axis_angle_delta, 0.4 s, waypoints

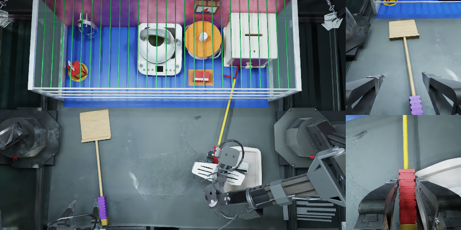R -52 -166 43, 60 -16 -79, -26 -96 -1, 23. L -197 241 112, 81 3 -58, 3 -100 -2, 53. Camera -1 -7 853, 9 -2 -100, 0 -100 2

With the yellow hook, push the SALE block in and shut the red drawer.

right position: -13.5 3.1 1.1; rotation: 0.12 0.27 0.96 2.0; gripper: 0.0
left position: 0.0 0.0 0.0; rotation: 0.87 -0.44 0.24 0.1; gripper: 5.4
